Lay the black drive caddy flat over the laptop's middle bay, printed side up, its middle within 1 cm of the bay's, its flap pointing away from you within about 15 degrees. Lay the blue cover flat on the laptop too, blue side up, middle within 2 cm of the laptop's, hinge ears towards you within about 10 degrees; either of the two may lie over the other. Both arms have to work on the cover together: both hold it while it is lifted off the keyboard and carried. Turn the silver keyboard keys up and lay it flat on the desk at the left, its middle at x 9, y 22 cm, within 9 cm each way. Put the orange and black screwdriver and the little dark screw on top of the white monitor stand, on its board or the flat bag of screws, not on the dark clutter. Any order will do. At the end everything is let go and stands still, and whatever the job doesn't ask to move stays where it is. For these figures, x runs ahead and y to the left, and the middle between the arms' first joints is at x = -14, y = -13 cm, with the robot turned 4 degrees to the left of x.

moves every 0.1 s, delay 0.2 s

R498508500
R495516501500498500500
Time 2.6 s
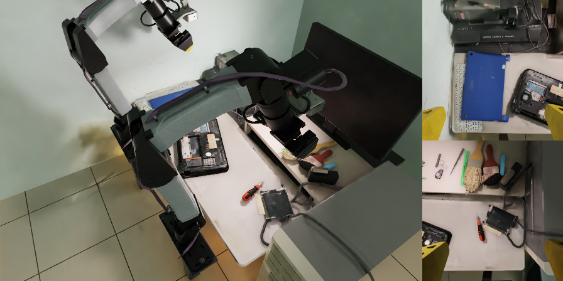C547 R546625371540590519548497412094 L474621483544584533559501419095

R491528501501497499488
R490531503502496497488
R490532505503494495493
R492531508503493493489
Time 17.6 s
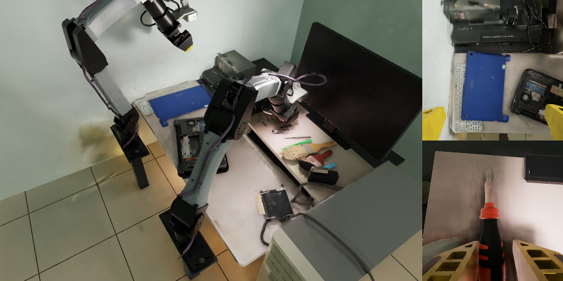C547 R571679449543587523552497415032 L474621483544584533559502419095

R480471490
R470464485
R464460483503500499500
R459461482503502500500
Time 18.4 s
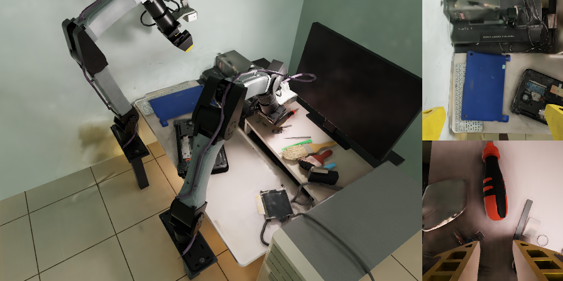C547 R556676440537592516553493415032 L474621483544584533559502419095

R459476478503509503500
R459478478503509503500
R459480477503509503500
R460482477503510504500
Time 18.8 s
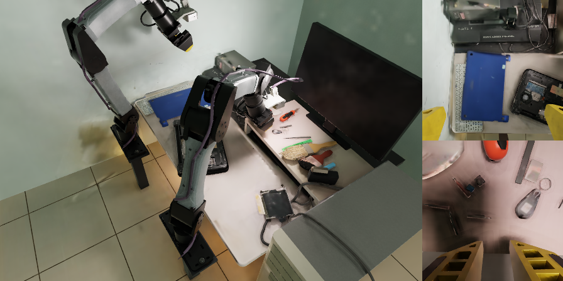C547 R543676432532594509548492413026 L474621483544584533559502419095

R469494483504508502495
R480503489505507501495
R488508495506506500500
R495500503508504498500
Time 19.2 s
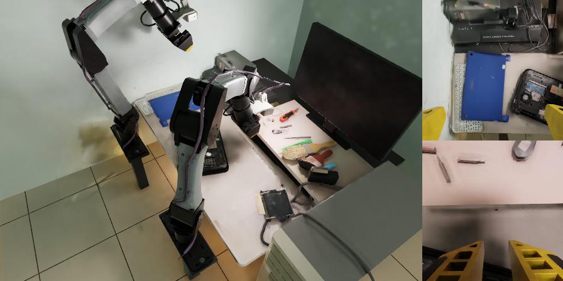C547 R532678425526596503543491410023 L474621483544584533559502419095

R500495510510503496500
R502495513510502496500
R502497511509501496500
R502497510508501497500
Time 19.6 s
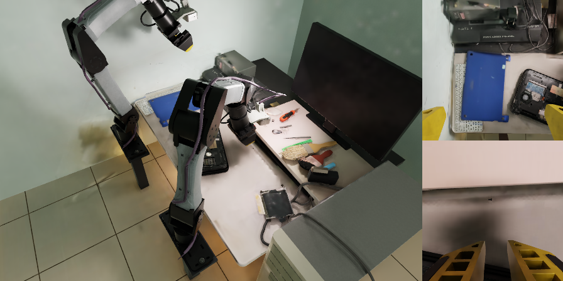C547 R530684422525597501540490409021 L474621483544584533559502419095

R502498510507501497500
R502497510507501497500
R502499509506501498500
R502500507506501498500
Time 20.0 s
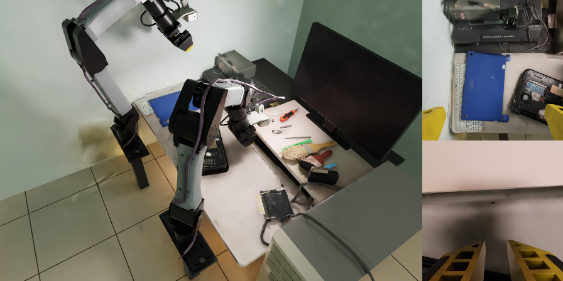C547 R530686423526597502540492409021 L474621483544584533559502419095

R502500507505501498500
R502497507505501498500
R502494507506501498500
R501492507506501498500
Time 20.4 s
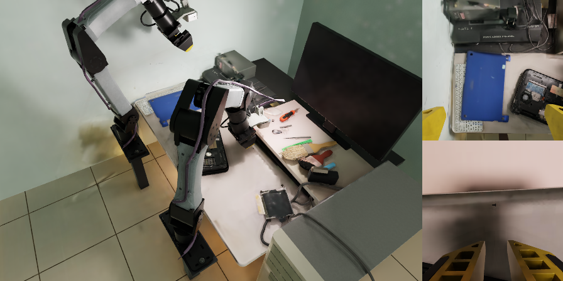C547 R530688423526597503540492409021 L474621483544584533559502419095

R501491506506501498500
R500490506506501498500
R501490506505501498500
R501490505505501498500
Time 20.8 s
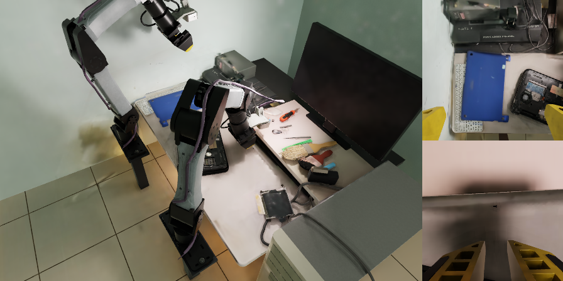C547 R531689424526596503540492409021 L474621483544584533559502419095

R501489505505501498500
R500490504504501499500
R500491503503500499500
R500496502
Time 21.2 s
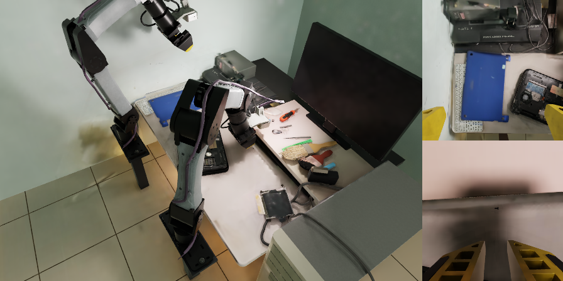C547 R531688425527596505539494408021 L474621483544584533559502419095

R499499501
hold
hold
R502502501
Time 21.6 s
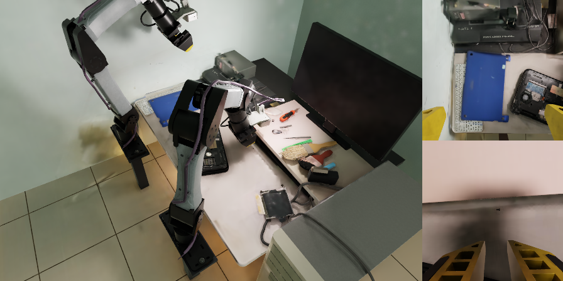C547 R531687425528596507539496408021 L474621483544584533559502419095

R505504502
R514509505
R521514507
R520514507
R516518507499499501495
R510518507499498501495
R508515507
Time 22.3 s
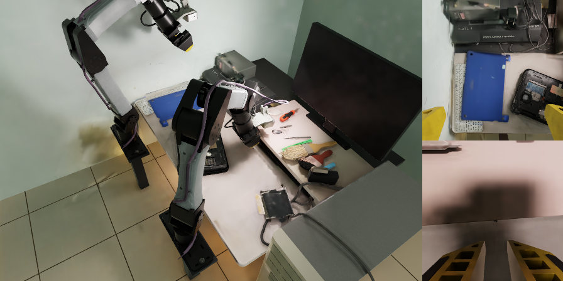C547 R535689426528596507537496407020 L474621483544584533559502419095

R507516506
R506517505
R506518504
R505516502
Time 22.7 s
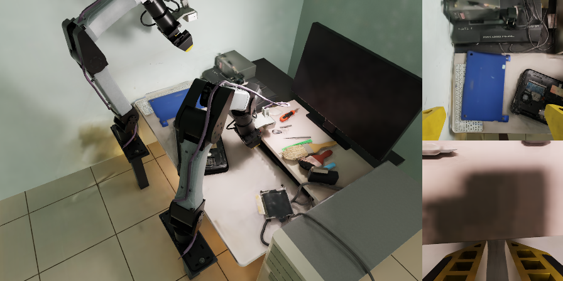C547 R537691427528596508538496408017 L474621483544584533559502419095

R504517500
R503519499
R502519499498499501500
R501520497497499502500
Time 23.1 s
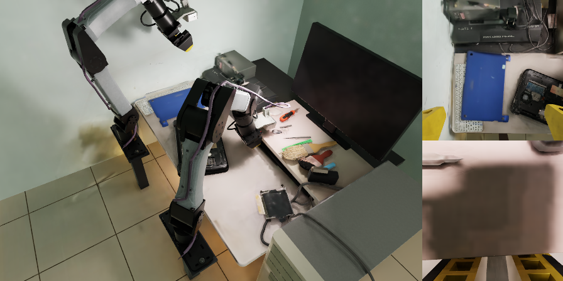C547 R538693428529595509538497408017 L474621483544584533559502419095

R500520496497499502500
R501519496497499502500
R500519496496499502500
R500517496496499502500
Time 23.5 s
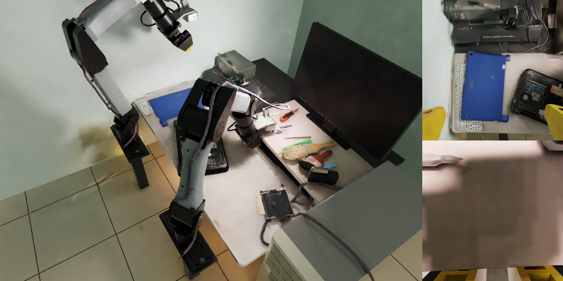C547 R538694429530595510538498408017 L474621483544584533559502419095

R501516496496499502500
R501515496497499502500
R501514496497499502500
R500512496497499502500
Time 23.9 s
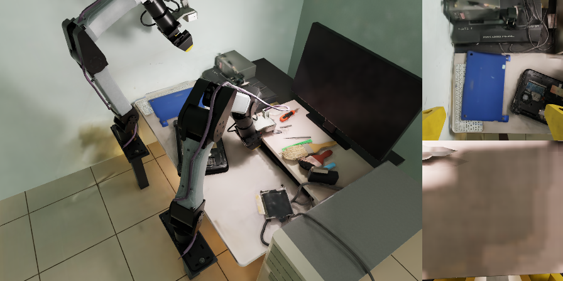C547 R538695429529595510538498408017 L474621483544584533559502419094

R500508497
R499503499
R499503499
R499503499
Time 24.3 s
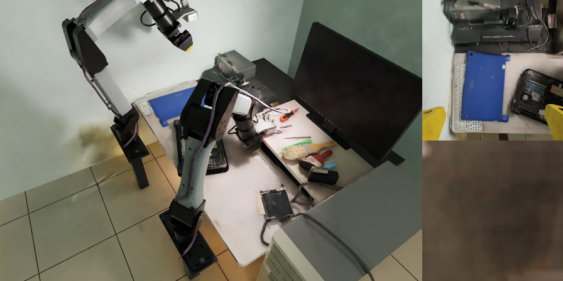C547 R538698428528596508539496408017 L474621483544584533559502419094

R499503499
R499503499
R499503499
R499503499
R499502499
R499502499
R499502499
R499502499499500501495
R499501499499500501495
R500501498499500500495
R500501497499500500495
R500501497
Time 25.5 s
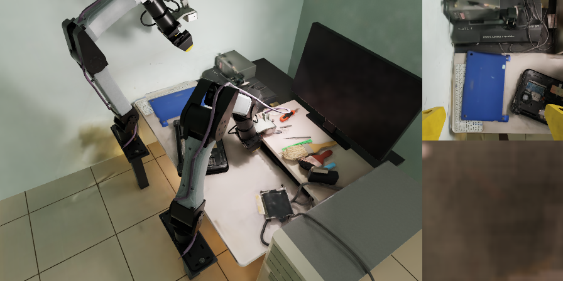C547 R538698429528596509539497408012 L474620483544584533559502419094

R499501497
R499502498
R499501498
R499501498
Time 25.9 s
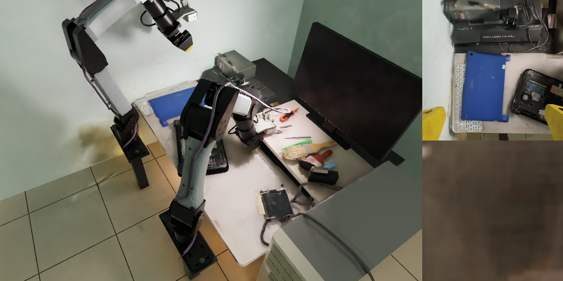C547 R538698428528596509539497408006 L474620483544584533559502419094

R499501498
R499501498
R499501498
R499501498
R499501498
R499501498499500500495
R499501498499500500495
R499501498
R499501498
R499501498
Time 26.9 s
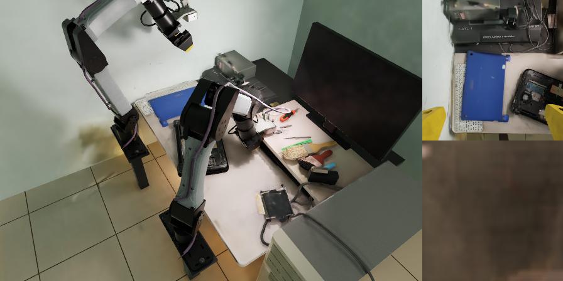C547 R538698428528596508539496408003 L474620483544584533559502419094

R499501498499500500509
R499501498
R499501498
R499501498
R499501498
R499501498
R499501498
R499501498
R499501498
R500501498
R500501498
R499501498
R499501498
R498499497
R497496497
R495486495
R493475494
R493456493
R494436497
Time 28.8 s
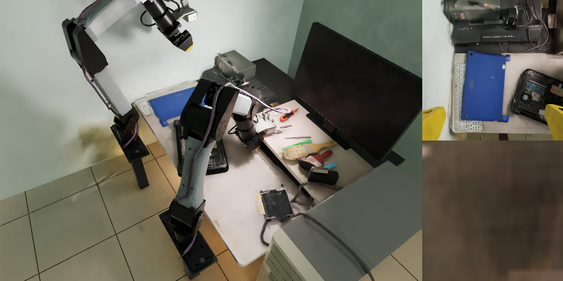C547 R538698428528596508539496408003 L474620483544584533559502419094

R502419509505500497500
R506427517509500495500
R508429518508501495500
R513451518505501497500
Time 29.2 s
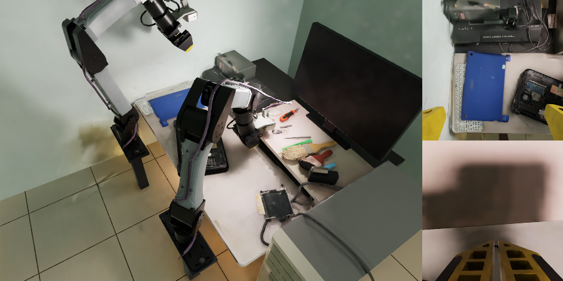C547 R536688424524597502540491409003 L474620483544584533559502419094

R521462524505501497500
R526476528506501497500
R521487522504500498500
R518492514504500498500
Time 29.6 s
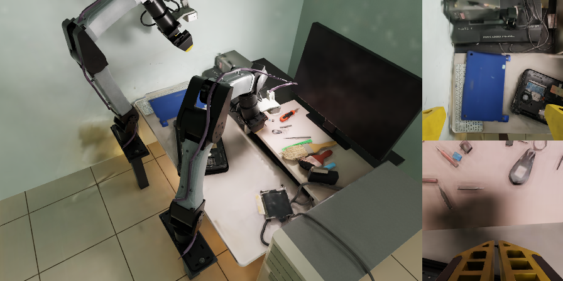C547 R539676430526596505540494408003 L474620483544584533559502419094

R515490513505499497500
R514488513507499496500
R513489513507499496500
R513490514508499496500
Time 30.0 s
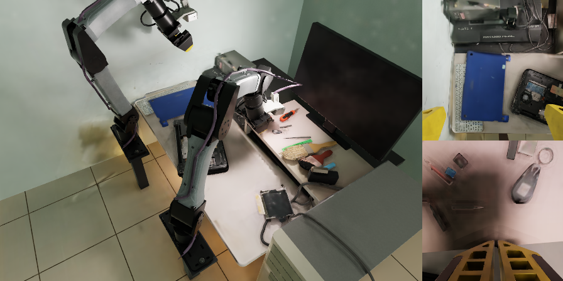C547 R543680430524597501539491408003 L474620483544584533559502419094

R512493512507500497500
R510494512507500497500
R508496511506500497500
R506498510505499497500
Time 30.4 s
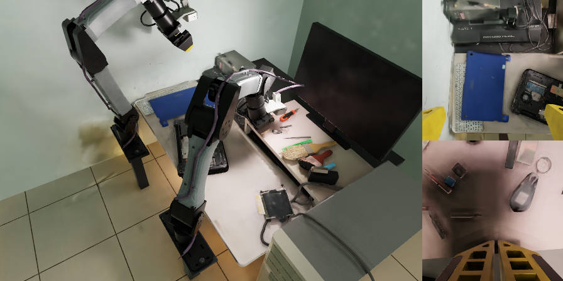C547 R545680431525597503539492408003 L474620483544584533559502419094

R505498509505499498500
R504499508504499498500
R503499507504500499500
R503499506503500499500
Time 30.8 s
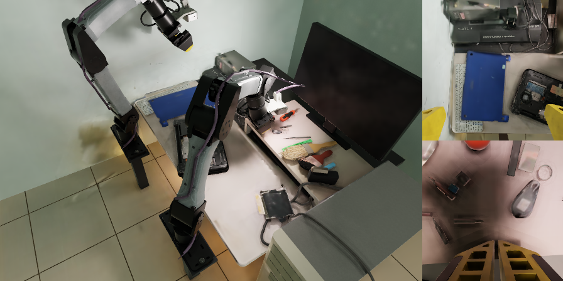C547 R546680432527596505539494408003 L474620483544584533559502419094

R502499505
R502499505
R502499505
R502499504
R502499504
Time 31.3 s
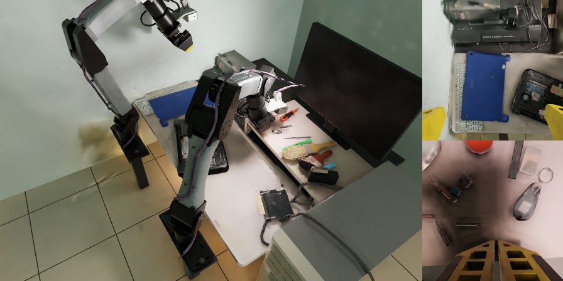C547 R546680433527596506539494408003 L474620483544584533559502419094

R501499504
R501499503
R501499502
R500499502
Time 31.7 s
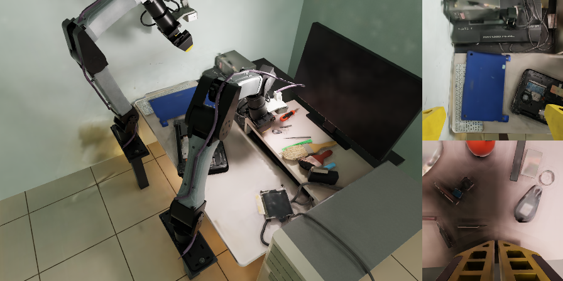C547 R546680433528596506539495408003 L474620483544584533559502419094

R500499502
hold
hold
R500499501501500500514 L507501500501504498500
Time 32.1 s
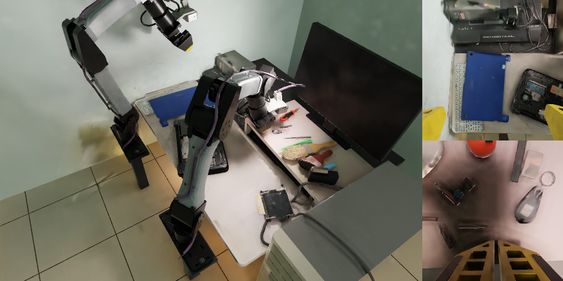C547 R546680434528596507539495408003 L474620483544584533559502419094

R500499501501500500507 L514503500503507496500
R500499500500500500508 L531507500506517492500
L546510499509525488500
R500496499 L557508496513532483500
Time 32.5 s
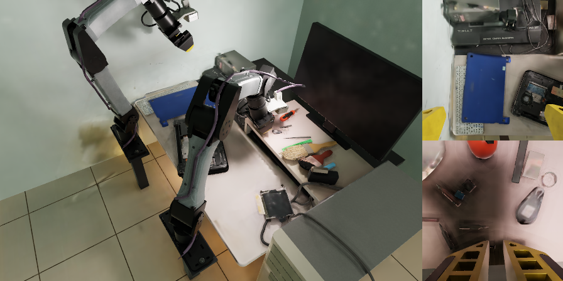C547 R546680434528596508539496408013 L476622484545583533557502418094

R500493500 L563504494516535479500
R495484492 L562500491518537477500
R489475484 L561495487520538475500
R484468465499497500500 L556491482522538474500
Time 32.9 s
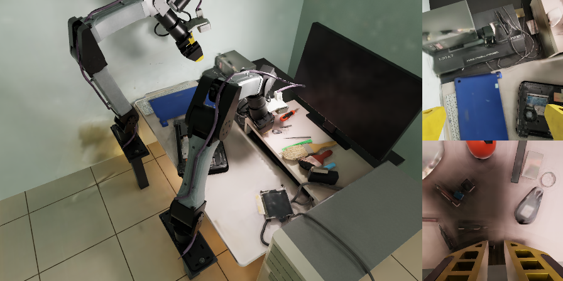C547 R546680434528596507539496408015 L490629483561575524533504406094

R480461447499494500500 L553490478523538473500
R493462440497483499500 L547489473524537472500
R510467440496473498500 L542487471525536471500
R519478443495465498540 L536486467525536471500
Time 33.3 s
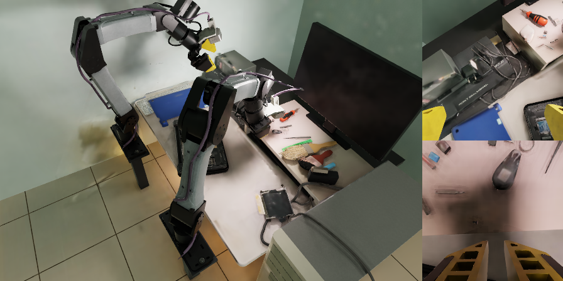C547 R541677423524597504543494410015 L504634478580560510501516401094

R517488443493459499540 L531484464526535470500
R510489445494454498540 L525484461526535469500
R507486448496452497540 L519485458526534469500
R503484450499451496532 L512485456527533468500
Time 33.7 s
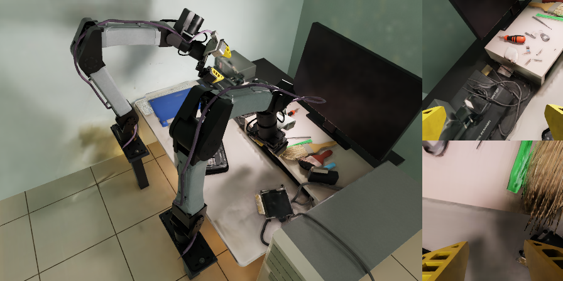C547 R546675402519598503564490424058 L514637469591541492475537411094

R500484452500450495514 L507484453527532467500
R496486454501450493500 L500485451527532467500
R492488457502449492500 L495485451527531466500
R492497464503455492500 L489487451527530465500
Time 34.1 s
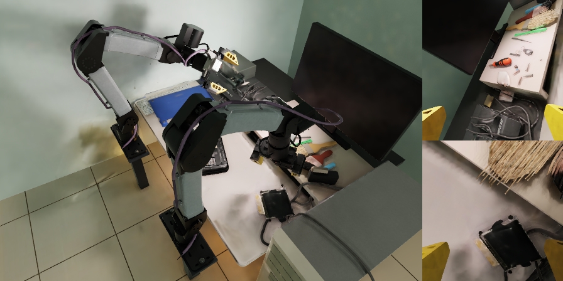C547 R547675384516598507586489451094 L517639458593525473463559428094

R494505469504460492500 L483489450527529465500
R498515481504471493500 L477490449527529464500
R504520490504480493500 L473490450526528463500
R508513499504487492500 L470491454524526465500
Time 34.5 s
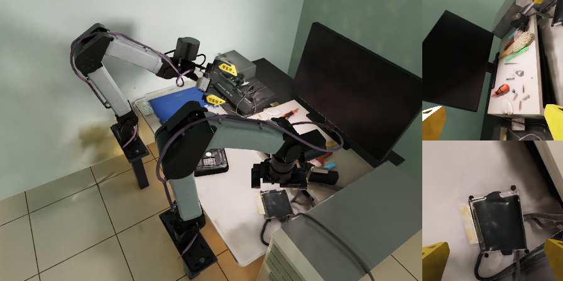C547 R544679366513598514599489489094 L514641443586508449467584458094

R510508503503492492500 L469493458522523467500
R510500504503495493500 L475492467518518473500
R508495503503497495500 L480492475514514479500
R507492503502498496500 L487492485509509486500
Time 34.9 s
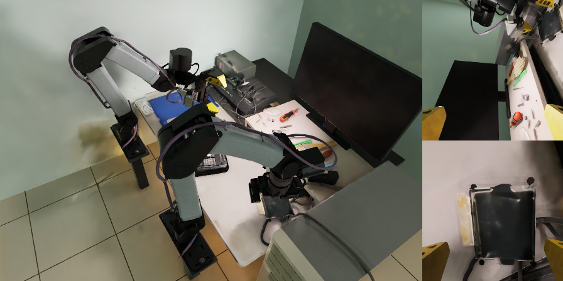C547 R544686363513598517599486501094 L507642430572498431486597483094

R504492502502499497500 L491494491505506491500
R504492502502499497500 L493497494502504495500
R503492502502499497500 L495499495501503498500
R503492502502499498500 L496501495
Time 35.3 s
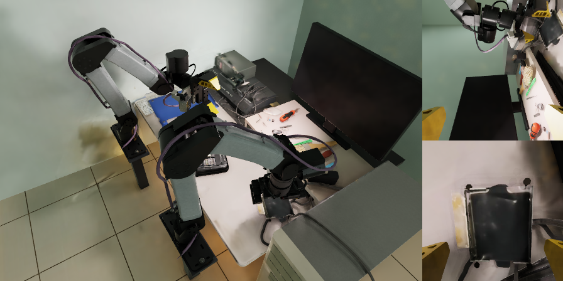C547 R545687364515597518599485503094 L504640427566495425499600492094

R503492502 L496502496
R503492501 L496502497
R503493501 L497501498
R503493501 L499500499
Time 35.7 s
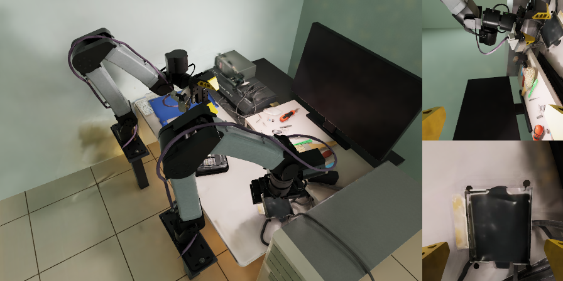C547 R545687364515597519599484503094 L503640426565495424500600493094

R502496501
hold
hold
hold
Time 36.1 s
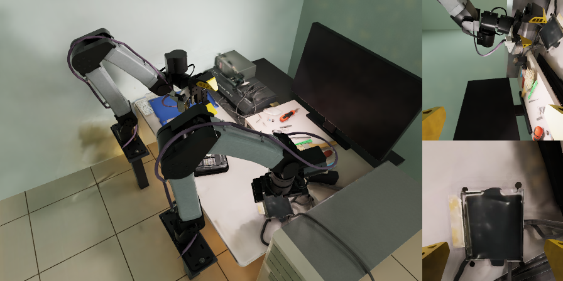C547 R546685364517596520598482503094 L503640426564495424500600493094

hold
R499504502499500499500
R499507505
R499515510497501497500
R498521513496501496500
R497525511495502496500
R500519505496503497500
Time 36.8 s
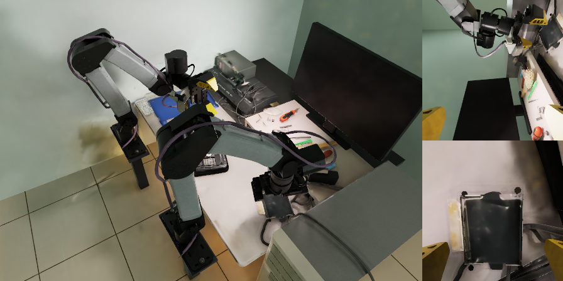C547 R546686367518596520598481505094 L503640425564495424500600493094

R505517501497504497500
R505518499497504498500
R502520499497503500500
R499522499497502501500
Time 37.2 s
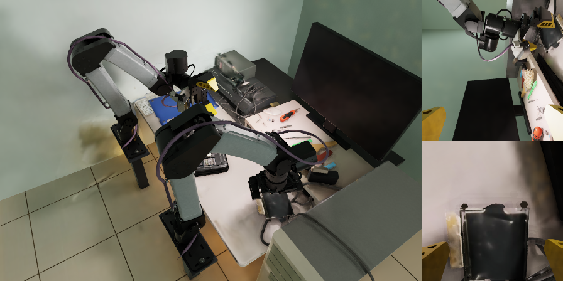C547 R546689370522596519597477505094 L503640425564495424499600493094

R499521499497502501500
R499519498497502501500
R499518498497502502500
R499518498497502502500
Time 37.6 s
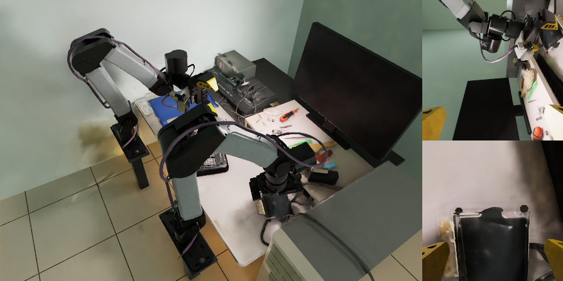C547 R547692370523596519597476505094 L503640425564495424499600493094

R499519498497502501500
R500518498498502501500
R500516498
R500514498
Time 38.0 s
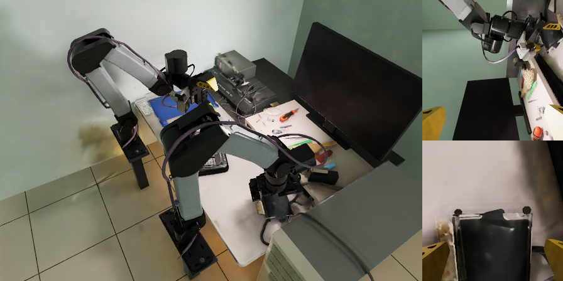C547 R547693370521596518597477505094 L503640425564495424499600493094

R500513498498502500472
R500513498498502500472
R499514497497502501483
R497511497497501502500
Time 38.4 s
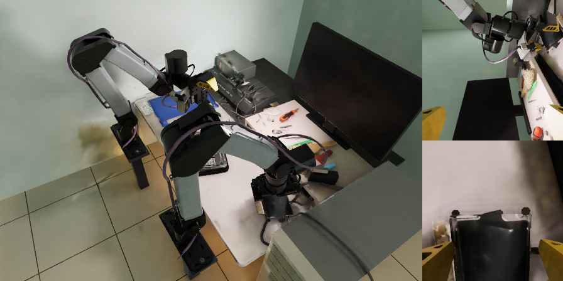C547 R547694371522596518597476504075 L503640425564495424499600493094

R497509497
R497509497
R497509497
R497509497
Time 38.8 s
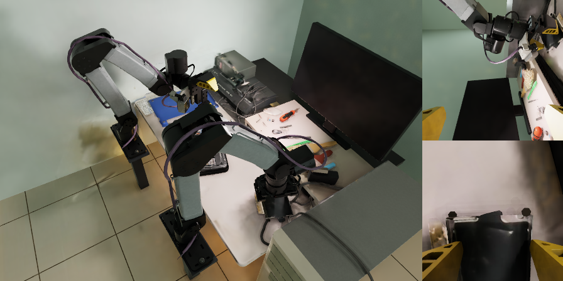C547 R547695371523596518597476504066 L503641425564495424499600493094

R497509498
R497509498
R497509498
R497509497
R497509497
R497509497
R497509497
R497509497
R497509497
R497509497
R497509497
R497509497
R497508498
R499503499
R500498500
R497496499497500501524
R494494497497500500524
R491493496497500500515
R491491494
R492491495
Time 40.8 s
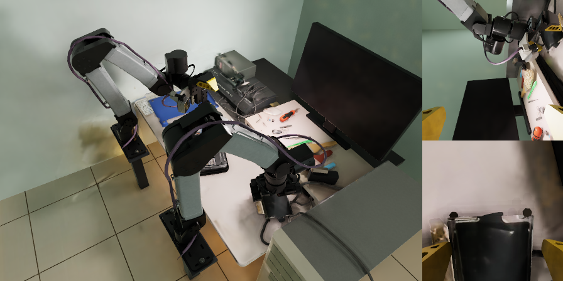C547 R547695371522596516597477504089 L503641425564495424499600493094

R494492496
R495494497
R495494498
R495494498
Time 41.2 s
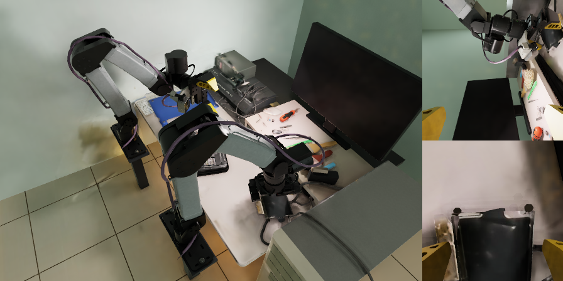C547 R546694370523596515597476504090 L503640425564495424499600493094

R496494498
R497495499
R498497499
hold
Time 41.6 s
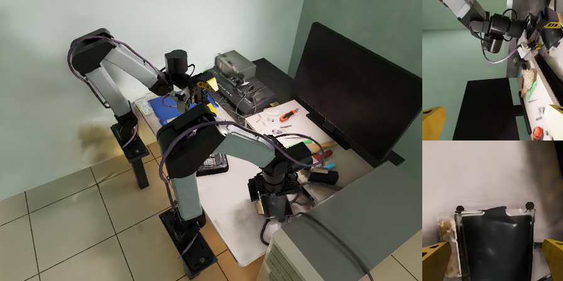C547 R545693369523596515597476504090 L503640425564495424499600493094

hold
hold
hold
hold
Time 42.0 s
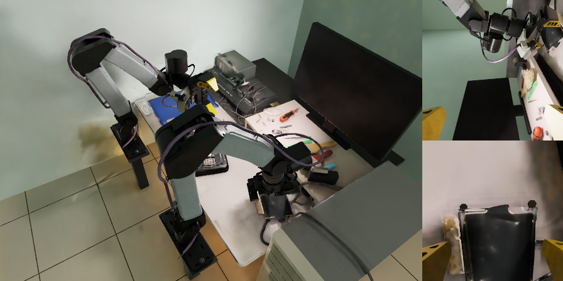C547 R545693369522596514597477504090 L503640425564495424499600493094

R501501501
R502502501
R502505502
R503508503501499500500
R503508503
R502510502
R502513502
R501514503
R501514503
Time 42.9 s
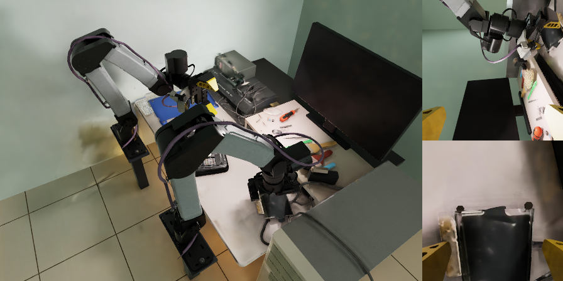C547 R545693370524596515597475504090 L503640425564495424499600493094

R501511503
R501510503
R501509502
R500509502
